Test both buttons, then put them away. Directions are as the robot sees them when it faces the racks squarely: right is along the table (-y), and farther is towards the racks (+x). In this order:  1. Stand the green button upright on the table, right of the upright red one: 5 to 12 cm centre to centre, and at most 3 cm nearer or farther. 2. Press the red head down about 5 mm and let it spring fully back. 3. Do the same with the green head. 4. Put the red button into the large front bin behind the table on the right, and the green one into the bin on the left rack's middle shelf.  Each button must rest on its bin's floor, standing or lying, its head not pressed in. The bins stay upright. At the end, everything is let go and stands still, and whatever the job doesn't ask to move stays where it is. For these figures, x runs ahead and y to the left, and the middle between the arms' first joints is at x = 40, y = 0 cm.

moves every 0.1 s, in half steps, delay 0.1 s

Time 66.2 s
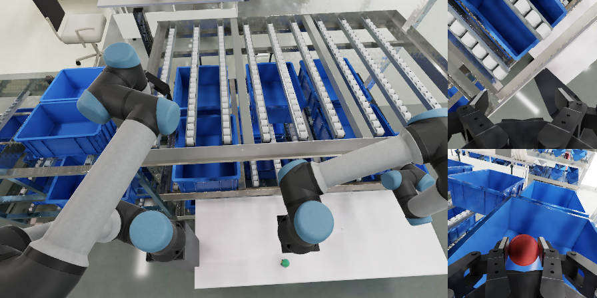C562 R687777404474546585593487535036 L439675365500600498578499437085

R472530634493484507490
R478522582495490505490
R487516543498494504490
R492512519
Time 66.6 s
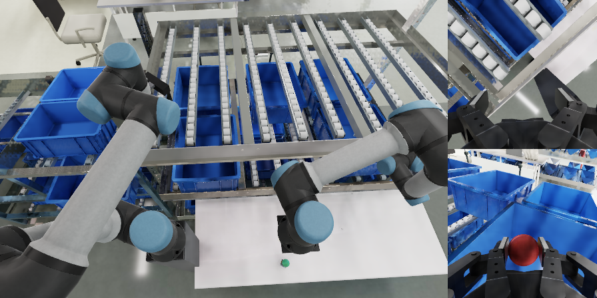C562 R684780422466547582590491543036 L439675365500600498578499437085

R495512507
R498510504
R498510502
R500506500
